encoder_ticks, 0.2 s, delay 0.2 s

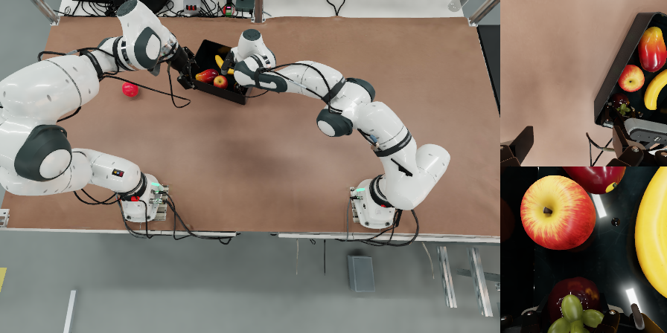R joints 48 64 -2 -53 12 124 -30, 524 98 35, -4 19 -98, 95 -30 -9, 57. L joints -15 -19 -12 -140 -28 128 -100, 398 250 293, 1 -35 -94, 100 1 0, 88. Camera -206 13 1176, 27 2 -96, 3 -100 -1
2593,2780,2028,1442,2185,3460,1702,57,1877,1832,1912,458,1727,3505,905,88

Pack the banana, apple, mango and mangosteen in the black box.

2592,2786,2029,1459,2165,3456,1715,70,1877,1832,1912,458,1727,3505,905,88
